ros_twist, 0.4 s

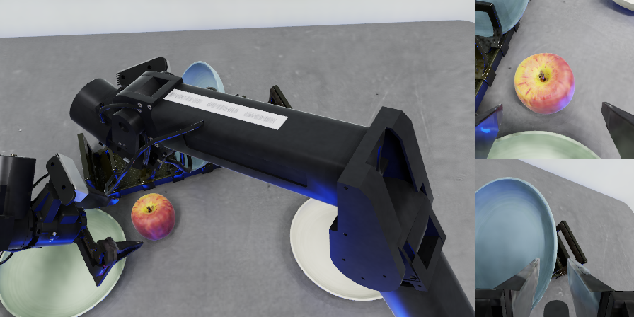R 412 0 186, 79 -42 -45, -19 -86 47, 26. L 282 143 73, 37 -66 -65, -87 -50 1, 90. Camera -46 -15 621, 63 -4 -78, -6 -100 0

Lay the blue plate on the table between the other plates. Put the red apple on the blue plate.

right_twist: {linear: {x: 0.071, y: -0.037, z: -0.042}, angular: {x: 0.02, y: 0.00, z: 0.02}}
right_gripper: {position: 0.018}
left_twist: {linear: {x: 0.055, y: -0.074, z: -0.078}, angular: {x: 0.00, y: 0.00, z: 0.00}}
left_gripper: {position: 0.090}
